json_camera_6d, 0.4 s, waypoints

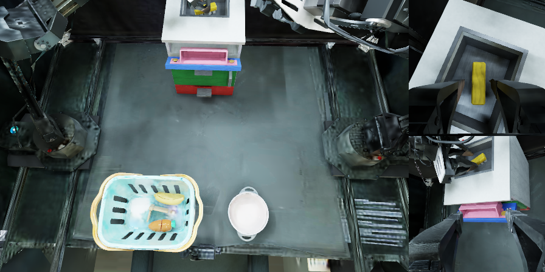R 117 -240 456, -40 -42 81, 85 15 50, 49. L 0 -360 658, 49 13 86, 32 89 -32, 34. Camera 777, -1 -34 -94
{"right": {"position": [0.117, -0.240, 0.456], "rotation": [0.333, -0.894, -0.301, 0.853, 0.150, 0.500], "gripper": 0.049}, "left": {"position": [0.000, -0.360, 0.658], "rotation": [0.813, -0.433, -0.390, 0.321, 0.891, -0.320], "gripper": 0.034}}

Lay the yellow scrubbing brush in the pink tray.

{"right": {"position": [0.116, -0.239, 0.455], "rotation": [0.333, -0.893, -0.301, 0.853, 0.149, 0.499], "gripper": 0.050}, "left": {"position": [0.003, -0.357, 0.661], "rotation": [0.815, -0.433, -0.385, 0.321, 0.890, -0.323], "gripper": 0.033}}
